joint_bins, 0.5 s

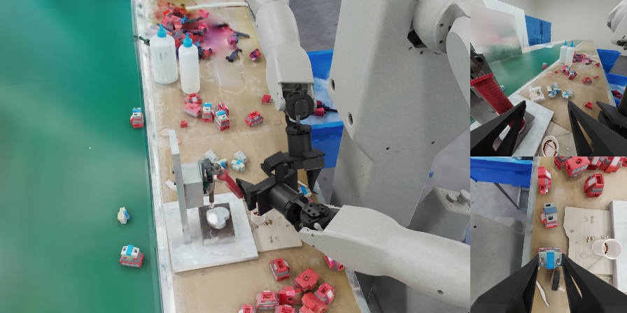R joints -40 -49 97 129 -26 -49 9, 206 24 65, -3 50 -87, 100 7 1, 37. L joints -16 50 -33 -122 26 -4 17, 340 38 152, 45 -88 -16, -89 -45 1, 70. Camera 523 835 1027, -13 -70 -71, -98 18 0

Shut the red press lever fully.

134 129 126 123 134 131 130 92 128 128 128 128 128 128 128 199
